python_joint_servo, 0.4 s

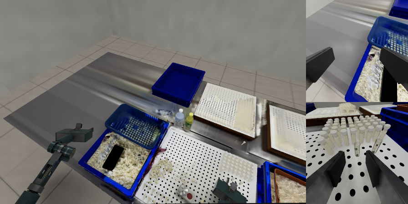R joints -110 76 62 -75 -73 56 119, 352 -465 38, 66 -55 -50, -64 -77 0, 35. L joints -79 -89 103 -102 16 45 -17, 596 407 230, 74 1 -68, -2 -100 -3, 80. Torso joints 392. Base. Camera 106 0 982, 69 -1 -72, -1 -100 0
right.servo_j([-1.920, 1.320, 1.087, -1.308, -1.281, 0.971, 2.084])
right.gripper.move(0.035)
left.servo_j([-1.380, -1.553, 1.806, -1.772, 0.278, 0.787, -0.297])
left.gripper.move(0.080)
torso.move(0.392)
base.move(0.000, 0.000, 0.000)

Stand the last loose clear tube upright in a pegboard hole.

right.servo_j([-1.979, 1.208, 1.184, -1.618, -0.714, 0.945, 1.595])
